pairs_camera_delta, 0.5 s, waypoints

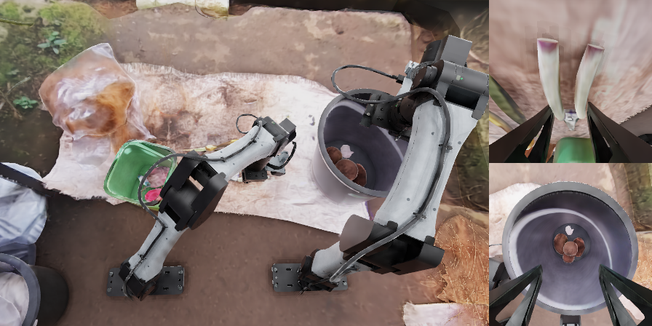R 313 -81 636, 10 10 99, 92 37 -13, 81. L 5 31 881, -27 37 89, 12 93 -36, 49. Camera 850, 2 -35 -94

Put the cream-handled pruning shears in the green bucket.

R: position x=+0 y=+0 z=+0 rotation rx=-0.1 ry=+0.0 rz=+0.0 grip=+1 | L: position x=-11 y=-27 z=-93 rotation rx=+0.6 ry=+1.2 rz=-20.7 grip=-43
